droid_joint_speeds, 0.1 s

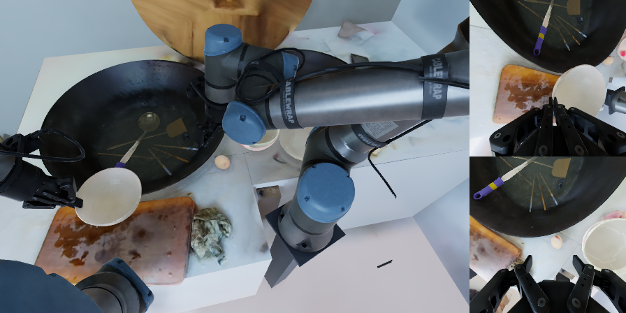R joints -50 -66 -139 -61 95 30, 299 -200 137, 1 9 -100, 18 -98 -9, 87. L joints -72 -69 -134 -79 76 34, 304 189 151, -9 -32 -94, -24 -91 33, 4. Camera -122 -1 716, 50 -30 -81, -52 -86 0

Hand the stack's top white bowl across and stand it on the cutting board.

[0.05, -0.40, -0.18, 0.40, -0.17, -0.27, 0.00, 0.89, -0.02, -0.02, -0.14, 0.18, 0.89, 1.00]
